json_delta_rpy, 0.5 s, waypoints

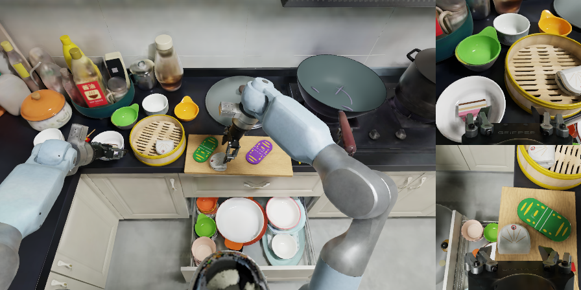R 529 -4 94, -1 31 -95, 100 5 0, 80. L 558 388 80, 61 -21 -76, -32 -95 0, 67. Camera 2 18 891, 58 0 -82, 0 -100 0

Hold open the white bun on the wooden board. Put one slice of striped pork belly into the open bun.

{"right": {"position": {"x": 0.1, "y": -0.2, "z": 0.0}, "rotation": {"roll": 0.0, "pitch": 0.1, "yaw": 0.0}}, "left": {"position": {"x": 4.9, "y": 68.7, "z": 0.4}, "rotation": {"roll": -0.2, "pitch": -0.6, "yaw": 11.7}, "grip": 0.62}}
